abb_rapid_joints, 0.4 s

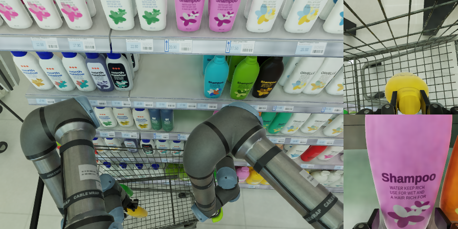R joints -51 -185 -100 77 54 18, 619 -174 -265, 93 -1 -38, -1 -100 -1, 76. L joints -66 -187 -121 26 84 -159, 266 245 -483, -15 -18 -97, -6 98 -18, 33. Camera 72 1 749, 52 5 -85, 5 -100 -2
T_ROB_R: MoveAbsJ [-50.5,-184.8,-100.0,76.7,53.7,17.6], vmax, fine, tool0;
T_ROB_R: g_MoveTo 75.5;
T_ROB_L: MoveAbsJ [-66.2,-187.4,-120.7,26.1,83.7,-158.7], vmax, fine, tool0;
T_ROB_L: g_MoveTo 33.1;

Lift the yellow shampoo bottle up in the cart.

T_ROB_R: MoveAbsJ [-48.4,-184.8,-103.4,79.4,51.8,19.0], vmax, fine, tool0;
T_ROB_R: g_MoveTo 75.7;
T_ROB_L: MoveAbsJ [-66.1,-183.9,-124.2,26.3,83.8,-158.6], vmax, fine, tool0;
T_ROB_L: g_MoveTo 0.0;
